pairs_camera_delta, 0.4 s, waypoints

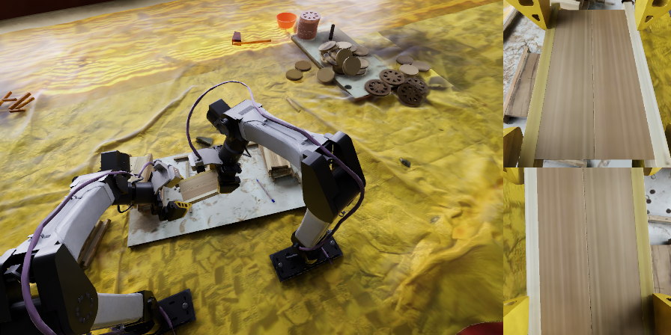R -101 31 686, -43 65 62, -36 -76 54, 78. L -197 72 674, 77 5 63, 40 73 -55, 94. Camera 740, -3 -56 -83

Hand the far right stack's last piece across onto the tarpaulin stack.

R: position x=+0 y=+0 z=+0 grip=-42 | L: position x=+1 y=-2 z=-3 rotation rx=+0.7 ry=+0.2 rz=-0.1 grip=-40
